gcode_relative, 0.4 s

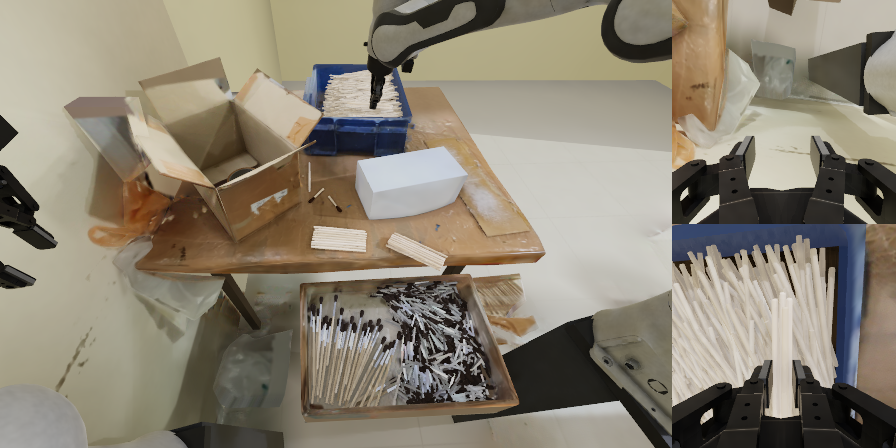R 772 -156 151, 23 -1 -97, -93 29 -22, 17. L 246 471 287, 0 0 -100, -100 6 0, 46. Camera -5 150 561, 61 -15 -78, -23 -97 0

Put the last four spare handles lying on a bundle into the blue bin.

T1 G91 G1 X0.1 Y-0.5 Z-4.8 A-0.2 B0.0 C0.0 S16.3
T2 G91 G1 X0.0 Y0.0 Z0.0 A0.0 B0.0 C0.0 S45.9
